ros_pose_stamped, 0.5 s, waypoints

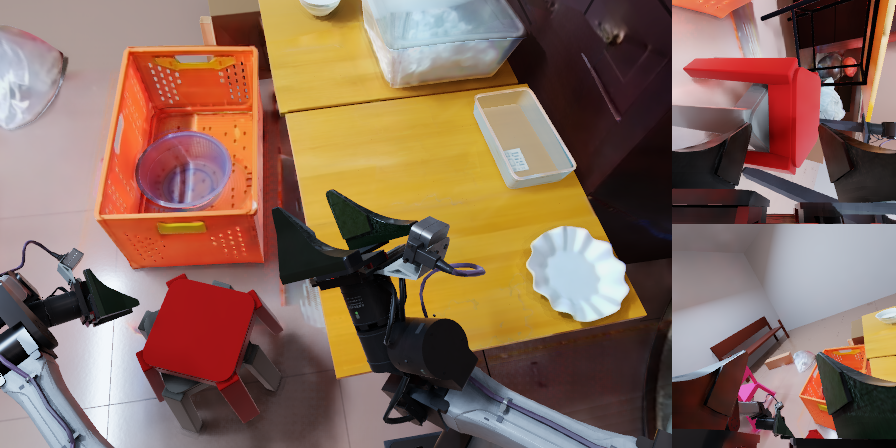R 275 -38 372, 85 25 46, 48 -73 -49, 87. L 391 336 -153, 36 -86 -35, -18 -44 88, 87. Camera -6 3 854, 46 -12 -88, -16 -99 5
right_pose: {position: {x: 0.2747, y: -0.0377, z: 0.3716}, orientation: {x: -0.513, y: 0.079, z: -0.775, w: 0.360}}
right_gripper: {position: 0.0870}
left_pose: {position: {x: 0.3913, y: 0.3358, z: -0.1526}, orientation: {x: 0.822, y: 0.022, z: 0.207, w: 0.530}}
left_gripper: {position: 0.0870}

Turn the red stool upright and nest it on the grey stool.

right_pose: {position: {x: 0.2747, y: -0.0377, z: 0.3716}, orientation: {x: -0.512, y: 0.079, z: -0.775, w: 0.361}}
right_gripper: {position: 0.0867}
left_pose: {position: {x: 0.3817, y: 0.3316, z: -0.1526}, orientation: {x: 0.822, y: 0.030, z: 0.183, w: 0.538}}
